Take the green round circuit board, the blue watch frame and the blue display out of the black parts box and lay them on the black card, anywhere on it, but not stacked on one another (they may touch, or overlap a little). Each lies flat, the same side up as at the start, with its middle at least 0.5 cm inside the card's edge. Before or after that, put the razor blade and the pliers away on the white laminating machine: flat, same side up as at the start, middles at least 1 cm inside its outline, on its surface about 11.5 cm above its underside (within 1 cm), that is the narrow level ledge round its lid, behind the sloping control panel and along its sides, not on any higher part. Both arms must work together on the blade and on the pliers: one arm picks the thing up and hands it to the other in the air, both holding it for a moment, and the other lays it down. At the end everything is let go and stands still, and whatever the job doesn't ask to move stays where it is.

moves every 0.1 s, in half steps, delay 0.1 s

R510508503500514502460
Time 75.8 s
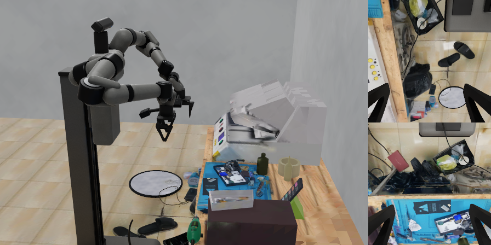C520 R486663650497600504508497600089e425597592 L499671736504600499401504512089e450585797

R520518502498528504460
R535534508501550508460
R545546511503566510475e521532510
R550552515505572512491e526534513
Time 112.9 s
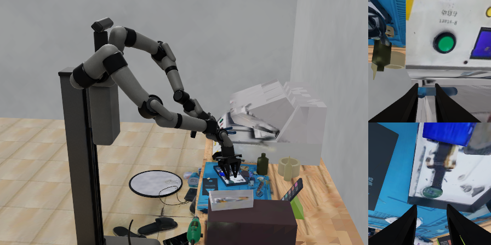C520 R557715656516594469587502549036e471629647 L550686720575566503495500600019e473596775

R498518504 L529524489
R498518500 L519522492
R496514500 L509520493
R496512502 L506516495
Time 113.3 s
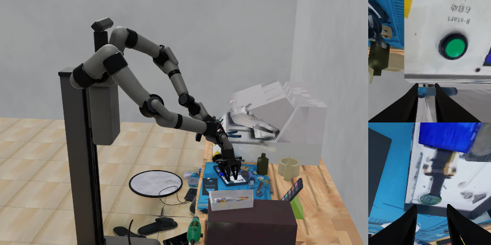C520 R558718656516594469587501549036e471629650 L555691719575566503495500600019e475600772

R498510500 L502508496500502502514
R498510498 L500500498500502500514
R498508502 L498496498500500500512
R496508502 L496496500
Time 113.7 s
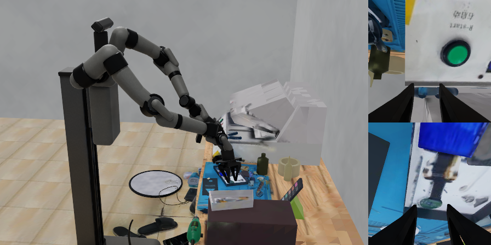C520 R558719656517594469587501549036e472629651 L555692719574567503496501600031e475601771

R496506502502500500481 L480486502
R496506500502500500481 L464476504
R498506498500500500490 L449456532502500502500
R495506494 L439442555502502504500
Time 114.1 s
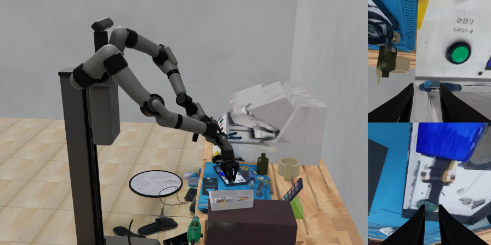C520 R558720657517594470587500550016e472629651 L549689717573568500498502600031e473598774

R496506496 L449434590503504510500
R498504500 L459434611501506514500
L466438612503506514500
R496504498 L467444604503506514500
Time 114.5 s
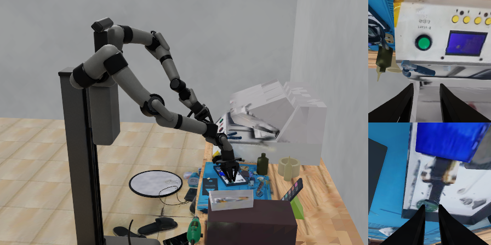C520 R558720657517594470587500550016e472629652 L539678733567574497503501600031e462583784

R498504498 L473460569501504510500
L485470546501502506500
L488488521
R496502498 L491500507
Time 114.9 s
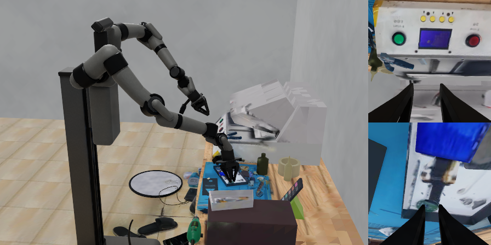C520 R558720657517594469587500550016e472629652 L535670745562578495507501600031e452573789

R496502498 L496502502
L496502502
L496500502
L496500502
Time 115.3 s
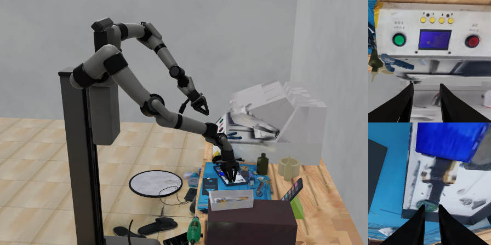C520 R558720657517594469587500550016e472629652 L534670745562579495507501600031e452573790

hold
hold
hold
hold
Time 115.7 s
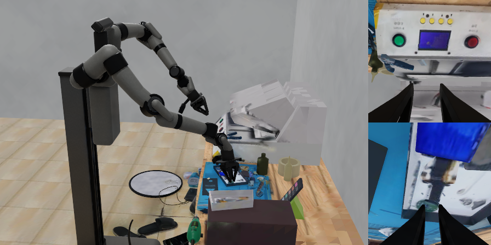C520 R558720657517594470587500550016e472629651 L534670746562579495507500600031e452573790

R500498500
R500494500
R500488500502502502500
R500486496504504502500
R503484490506510501523
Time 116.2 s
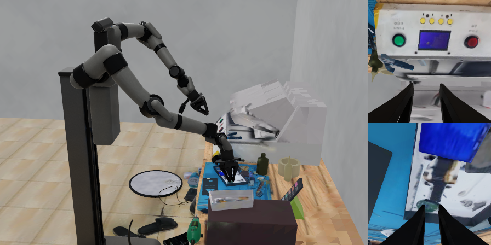C520 R557720658516595471587500549016e471629650 L534670746562579495507500600031e451573790

R505482487508516501523
R507482489512518501513
R507484491512518501500
R507492489506514499500
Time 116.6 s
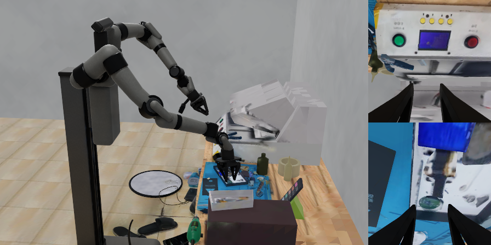C520 R556719657511597478591499541038e471630648 L534670746562579495507501600031e451573790

R507496493504508500500
R508498497
R506502499
R506502499
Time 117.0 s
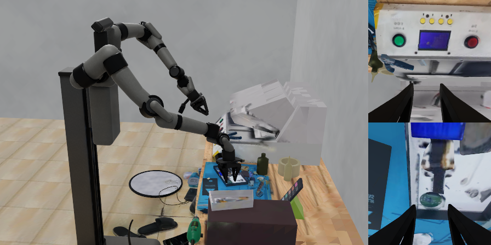C520 R556719655509598480594499535038e471629648 L534670746562579495507500600031e451573790

R506502499
R504500500
R504498500
R504498500
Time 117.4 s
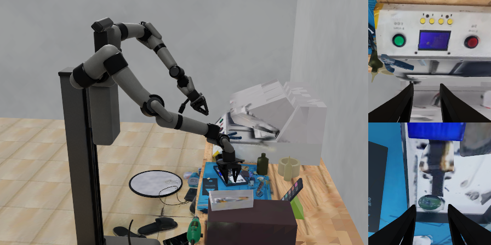C520 R556720655509598480594498535038e472629650 L534670746562579495507500600031e451573790

R504498500
R504496500
R504496500
R504496500
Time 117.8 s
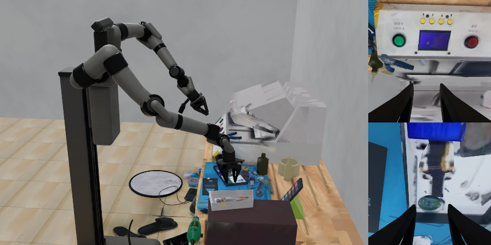C520 R556720655509598480594498535038e472629650 L534670746562579495507500600031e451573790

R504496500
R504496500
R504496498
R504496500
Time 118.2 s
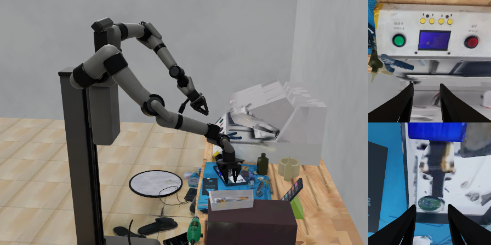C520 R556720655509598480594499535038e472629651 L534670746562579495507500600031e451573790

R502498498
R500500498498500498494
R498500498500500498494
R496502498500500500481
R497502492500502500485
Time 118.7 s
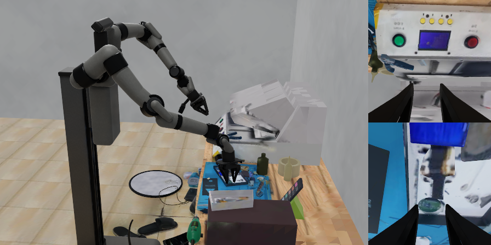C520 R556720656510597480593498536029e472629650 L534670746562579495507500600031e451573790

R500500496500502500492
R500500496500502500492
R498500498500502500492
hold
hold
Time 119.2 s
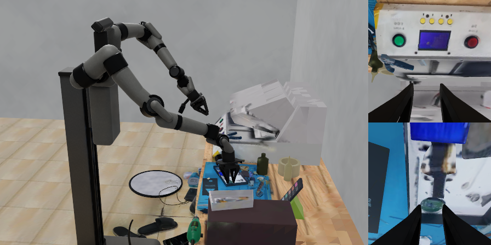C520 R556720655510597480593498536025e472629649 L534670746562579495507500600031e451573790

hold
hold
hold
R498498500
R500496500
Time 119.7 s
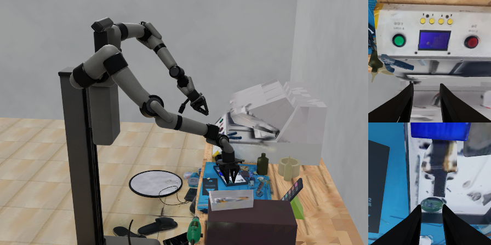C520 R556720655510597480594498535025e471629649 L534670746562579495507500600031e451573790

R502492500
R502486500
R502478500
R504476496
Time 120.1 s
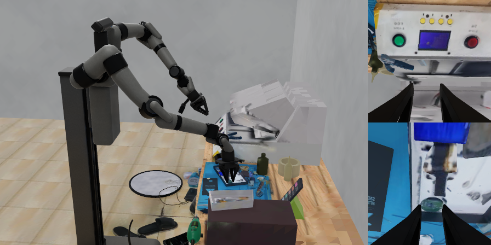C520 R555719656509598480594498535025e470630647 L534670746562579495507500600031e451573790

R499462490
R495450488
R470460467
R444476442498500498490
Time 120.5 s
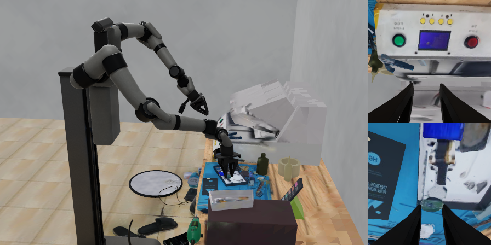C520 R554712656509598481593498536025e467630638 L534670746562579495507500600031e451573790

R425492421498502498490
R413508419
R413512423498502500490
R420506430
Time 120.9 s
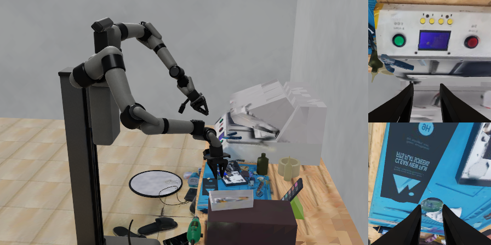C520 R540709643511597480593497535025e455630620 L534670746562579495507500600031e451573790

R442522446
R457542458500500498490
R478548484
R490544497
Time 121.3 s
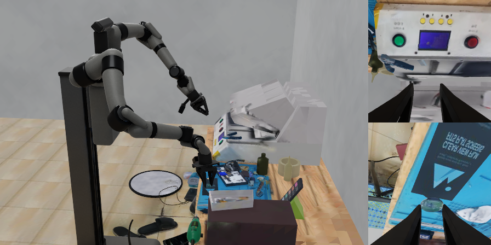C520 R529714634512597480594496535025e446629611 L534670746562579495507500600031e451573790

R502522502
R507502513
R509496509
R509494507
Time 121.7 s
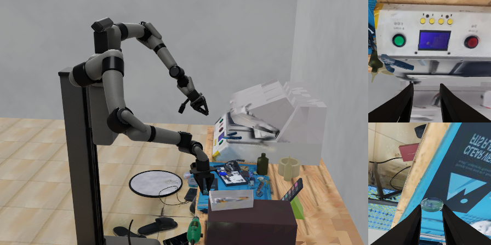C520 R527719632510597480594497534025e445631612 L534670746562579495507500600031e451573790

R509494507
R509494507
R507496507
R505498506
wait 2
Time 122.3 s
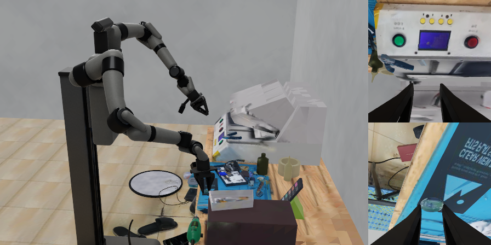C520 R528719633511597480594496535025e446631612 L534670746562579495507500600031e451573790

hold
R500502502
R503506506
R503506506502500500514
R500504502502500500510
R497502494500502502507
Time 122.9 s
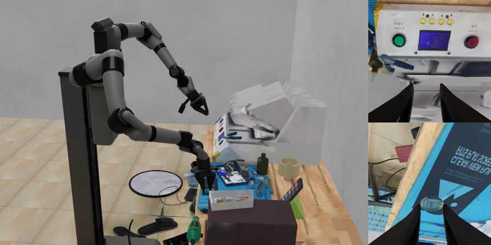C520 R529719635513597481593495536031e446631613 L534670746562579495507500600031e451573790

R497500494
R497478494
R497458494
R509436509498502502493
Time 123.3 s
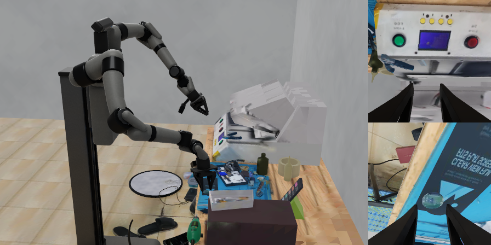C520 R528718636512598482593495536034e446631613 L534670746562579495507500600031e451573790

R528420519498502502493
R556448558500502504500
R575484587
R586502608504500504500
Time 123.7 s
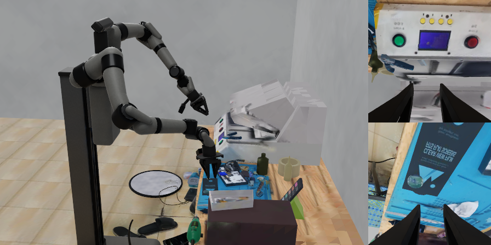C520 R536706642510598481594497535027e452628616 L534670746562579495507500600031e451573790

R584502612505498506500
R575512597503500506500
R570514591504500504500
R538526558
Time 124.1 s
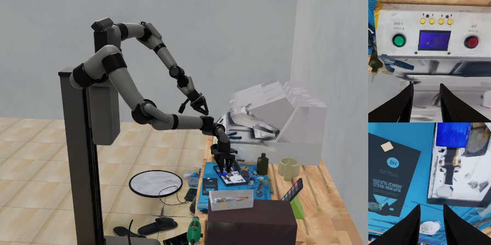C520 R552710660506598482594501534027e466630637 L534670746562579495507500600031e451573790

R511532531
R501520508
R496508498
hold
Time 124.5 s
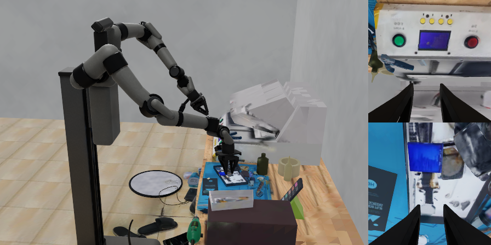C520 R555714666506599484594500535027e471629649 L534670746562579495507500600031e451573790

hold
R500500496
R500500496
R498502496
hold
R495512492
R492522485
R493526487
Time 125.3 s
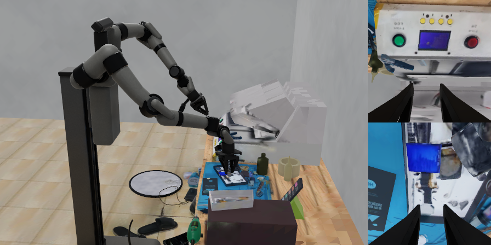C520 R555714665506598484594500535027e471629649 L534670746562579495507500600031e451573790

R491528493
R496522500
R499514512
R501510510
